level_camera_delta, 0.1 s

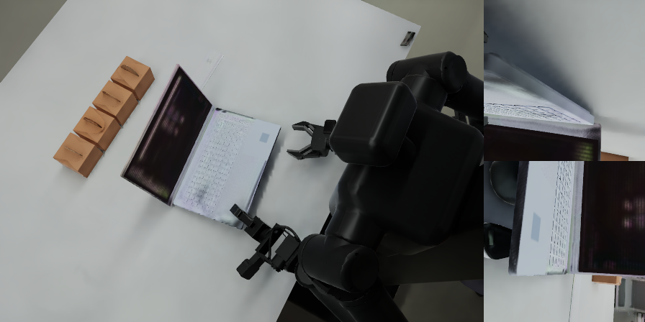R 158 1277 472, -91 36 21, 22 0 97, 79. L -5 1261 231, -59 51 63, -51 -84 20, 63. Camera 1325, 0 95 30, 100 0 0

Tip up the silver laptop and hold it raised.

R500500500500500500499 L489505510500500500499
